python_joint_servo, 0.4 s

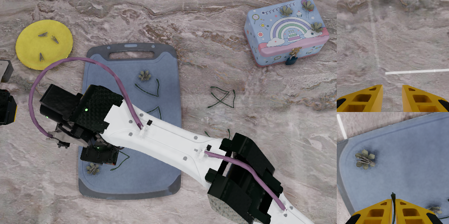R joints 63 138 130 -75 0 -17, 223 140 85, 5 10 -99, 98 -17 4, 3. L joints 12 86 67 -62 3 17, 282 357 128, 14 0 -99, -8 -100 -1, 19. Camera -1 -10 871, 36 2 -93, 1 -100 -2
right.servo_j([1.106, 2.416, 2.270, -1.303, 0.002, -0.292])
right.gripper.move(0.003)
left.servo_j([0.215, 1.499, 1.165, -1.090, 0.048, 0.292])
left.gripper.move(0.019)

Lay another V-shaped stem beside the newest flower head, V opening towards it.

right.servo_j([1.129, 2.499, 2.338, -1.304, -0.006, -0.186])
right.gripper.move(0.000)
